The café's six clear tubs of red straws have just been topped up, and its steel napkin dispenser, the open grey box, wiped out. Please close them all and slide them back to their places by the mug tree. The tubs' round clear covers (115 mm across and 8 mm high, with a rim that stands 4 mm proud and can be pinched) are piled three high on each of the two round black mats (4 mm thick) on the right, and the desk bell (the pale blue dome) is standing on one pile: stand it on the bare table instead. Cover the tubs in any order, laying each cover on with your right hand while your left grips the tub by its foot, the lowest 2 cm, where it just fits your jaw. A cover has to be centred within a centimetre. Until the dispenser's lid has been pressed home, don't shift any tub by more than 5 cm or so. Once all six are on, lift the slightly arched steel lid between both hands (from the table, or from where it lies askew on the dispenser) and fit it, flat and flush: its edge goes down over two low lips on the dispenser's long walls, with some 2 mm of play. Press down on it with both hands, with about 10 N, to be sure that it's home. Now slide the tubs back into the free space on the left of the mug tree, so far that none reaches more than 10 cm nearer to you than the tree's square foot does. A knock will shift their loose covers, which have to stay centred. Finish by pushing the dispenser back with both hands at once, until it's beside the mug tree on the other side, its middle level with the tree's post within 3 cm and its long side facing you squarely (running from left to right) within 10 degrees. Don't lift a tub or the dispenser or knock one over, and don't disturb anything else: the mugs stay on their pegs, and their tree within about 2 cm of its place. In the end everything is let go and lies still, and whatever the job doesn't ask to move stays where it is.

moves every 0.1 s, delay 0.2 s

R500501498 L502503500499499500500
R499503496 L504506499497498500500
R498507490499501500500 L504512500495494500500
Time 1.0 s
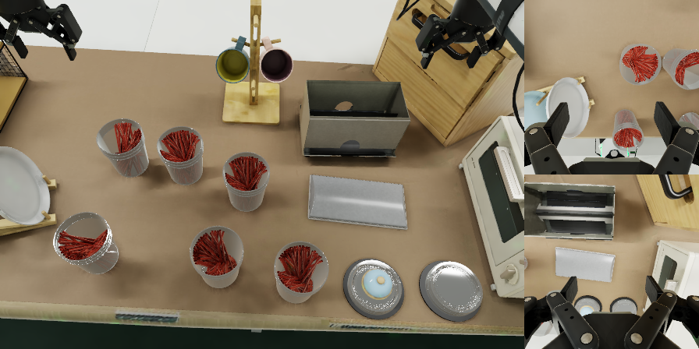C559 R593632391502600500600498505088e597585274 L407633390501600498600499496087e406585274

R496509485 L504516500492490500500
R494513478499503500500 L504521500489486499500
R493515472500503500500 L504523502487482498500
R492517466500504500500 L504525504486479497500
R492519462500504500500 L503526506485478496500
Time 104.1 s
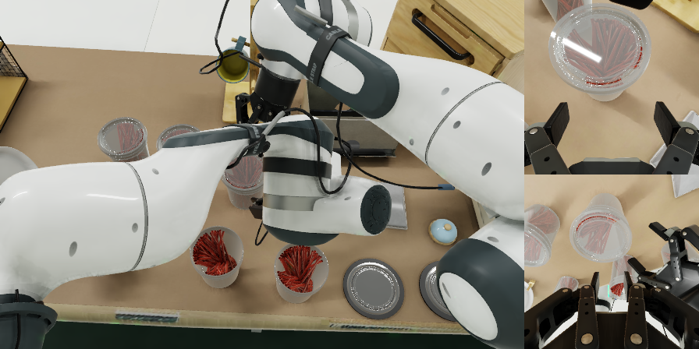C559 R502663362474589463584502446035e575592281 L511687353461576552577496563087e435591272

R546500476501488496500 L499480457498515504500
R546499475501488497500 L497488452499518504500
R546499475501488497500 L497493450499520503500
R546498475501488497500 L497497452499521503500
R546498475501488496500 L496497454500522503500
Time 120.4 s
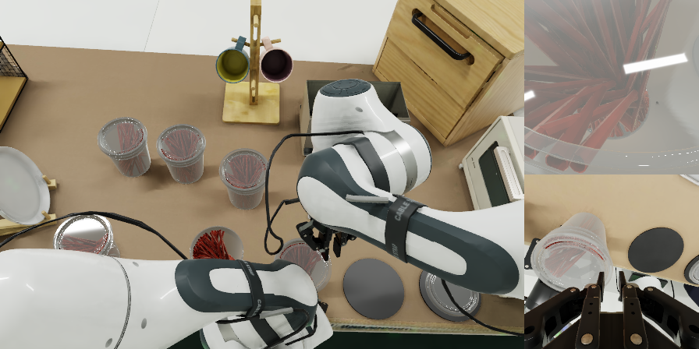C559 R540680314509594468596500528028e599579242 L526715309523571566595500467087e429586260

R541499501500492498500 L501490494
R545504500500491498500 L500486491
R547506498500491498500 L498478486
R548507498501491498500 L496472482
R547507499502490498500 L494463480
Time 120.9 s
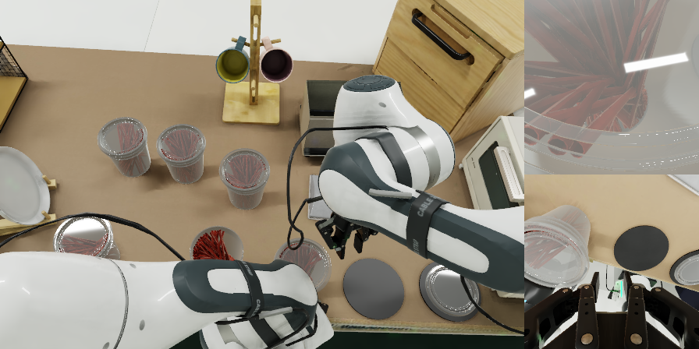C559 R550680315510594467594502534035e602580240 L526714307522572566595500469087e428586258

R546508500502490499500 L492456478
R543507501502491499500 L491449480503501501500
R541507502502491500500 L490446482503501501500
R534505502503492500500 L490452486503501501500
R534506502503492499500 L488453488501500501500
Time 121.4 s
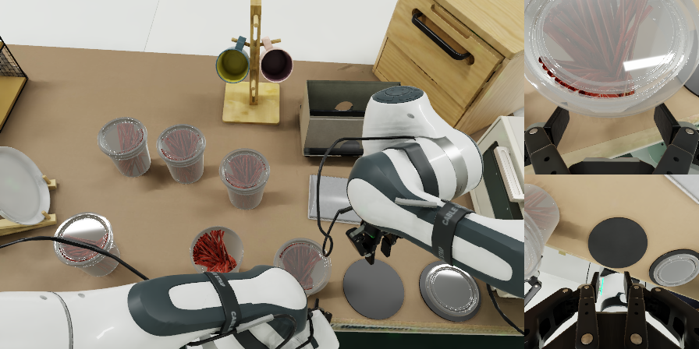C559 R564684315514593467591501542035e606580236 L525702300522572565595499469087e419583249

R536507502503492499500 L485454490499499502500
R530505502503493499500 L486464494499498503500
R533505502503493499500 L483467498497496504500
R536506503503492499500 L479471500494493505500
R541508503503491499500 L476480503489489506500
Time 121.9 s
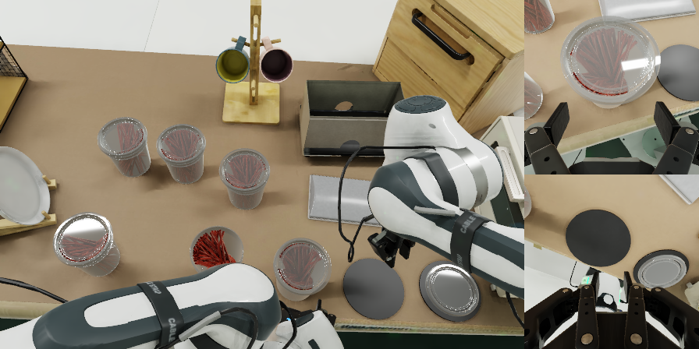C559 R575687315516594468588502548035e608581234 L523686296522573564595497470087e406583238

R544509503502490500500 L474485507485487506500
R545509503502490500500 L474491509482485506500
R544509503502490500500 L475495511481484506500
R544508503503490500500 L476498510480484505500
R543508503503490500500 L477499509479484504500
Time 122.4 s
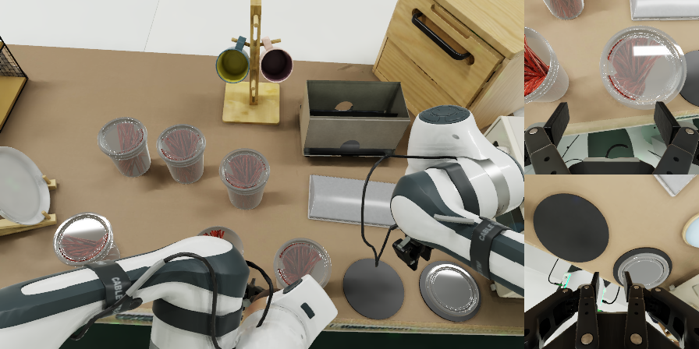C559 R588692315518594470583502555035e610581231 L514680299510584554599497487087e400583236

R543508503503491499500e505504485 L478500508478485503500
R543509503502491499500e503503486 L478500508478485502500
R543509503502490499500 L479500508478485500500
R543509504502490499500 L480501508478484499500
R542510504502490499500 L480500509478484498500
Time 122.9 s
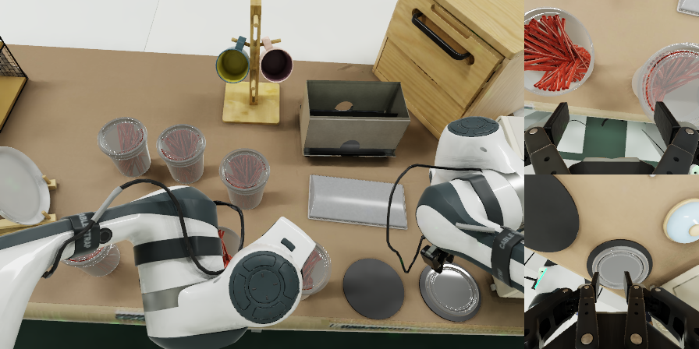C559 R601696315520594472579502562035e611582228 L506679304500594534600497509087e398583239

R541510504502491500500 L479500510478485498500
R536512503502491500500 L479499511478485496500
R532515503502492499500 L479499512479485495500
R525516503502493499500 L479499512479485494500
R520516503501494498500 L479499511479485493500
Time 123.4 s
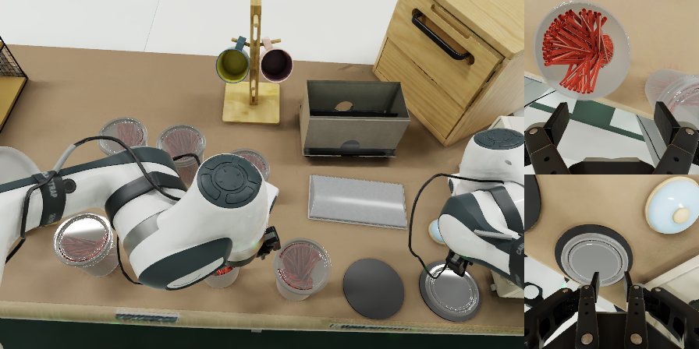C559 R615702316522594475573502569035e612582228 L496680309502600505594497535087e397583242

R514513503501496498500 L479498511480486492500
R511511504500496498500 L479498511481486491500
R509507504500497498500 L479498511482486490500
R509503504500497498500 L479498510482486489500
R509500504501497498500 L478499509483486487500
